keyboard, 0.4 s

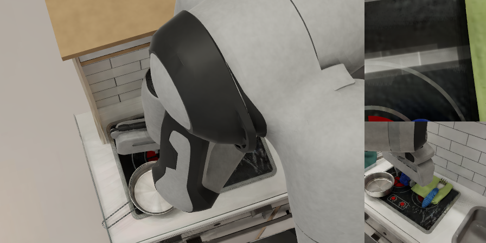R -15 1022 343, 0 100 -1, 99 0 16, 43. Camera 1051, 0 93 36, 100 0 0

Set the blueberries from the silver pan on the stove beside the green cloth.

> d1 x43
